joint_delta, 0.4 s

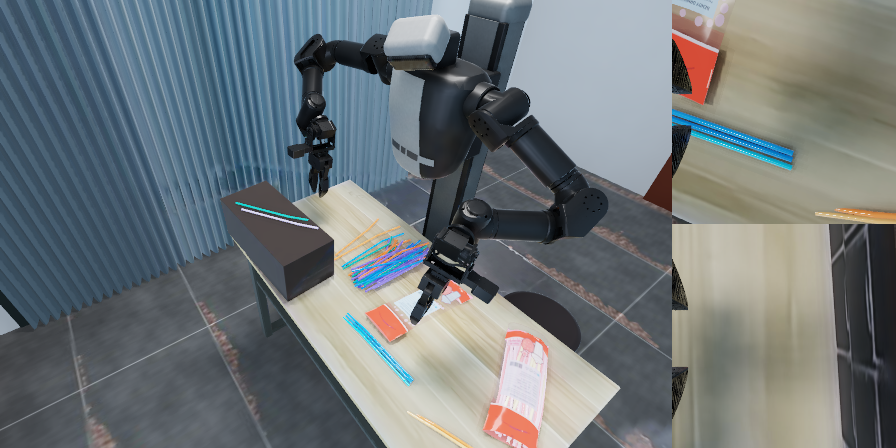R joints -67 -81 95 -132 -132 28 -60, 269 -266 127, 12 0 -99, 1 -100 0, 39. L joints 11 60 -3 -129 153 -55 72, 369 381 145, 24 -4 -97, 92 33 22, 21. Camera 892 769 997, -43 -63 -65, -83 56 0

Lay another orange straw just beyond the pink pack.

R500500500500500500500501 L350402291535487536514501
